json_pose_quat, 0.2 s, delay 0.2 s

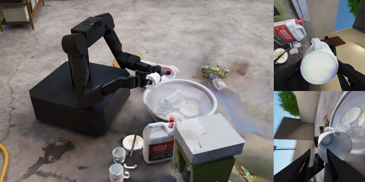R 425 -27 421, 38 91 -18, 9 -23 -97, 44. L 446 52 364, 14 -98 17, -24 14 96, 83. Camera 871 -1465 1331, -28 78 -56, 94 34 0
{"right": {"position": [0.425, -0.027, 0.421], "rotation": [0.616, -0.762, 0.088, -0.179], "gripper": 0.044}, "left": {"position": [0.446, 0.052, 0.364], "rotation": [0.754, 0.642, -0.025, 0.136], "gripper": 0.083}}

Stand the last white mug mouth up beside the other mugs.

{"right": {"position": [0.430, -0.016, 0.418], "rotation": [0.616, -0.762, 0.088, -0.178]}, "left": {"position": [0.446, 0.052, 0.363], "gripper": 0.042}}
